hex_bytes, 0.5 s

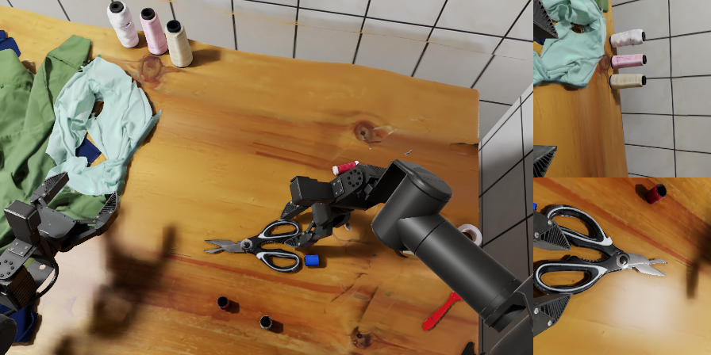R 46 926 307, -57 82 -10, -15 2 99, 53. L -341 825 375, 35 26 90, 93 3 -37, 108. Camera 949, 0 91 42, 100 0 0

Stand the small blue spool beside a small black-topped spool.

82F6C66797E241386C8FE800800800800800800000
